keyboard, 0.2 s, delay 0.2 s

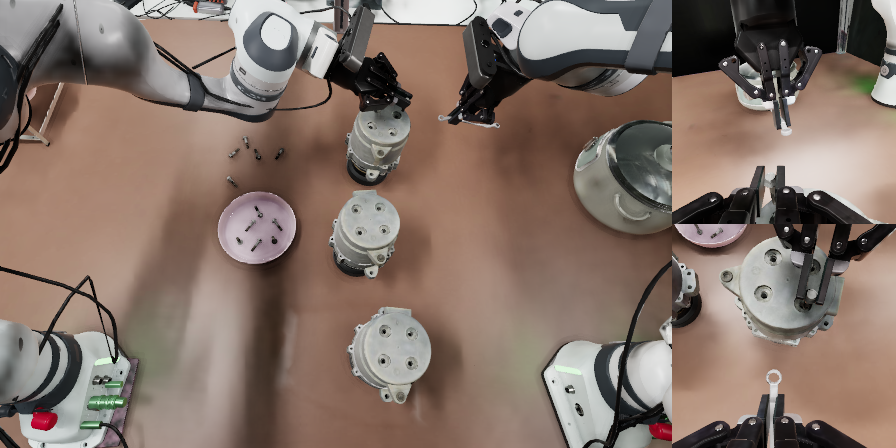R 254 614 482, -36 93 2, 0 -2 100, 7. L 148 604 517, 89 41 -21, -26 7 -96, 13. Camera 838, 2 93 37, 100 -2 0

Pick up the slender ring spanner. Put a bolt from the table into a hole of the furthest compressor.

R> x7 L> a7 x13
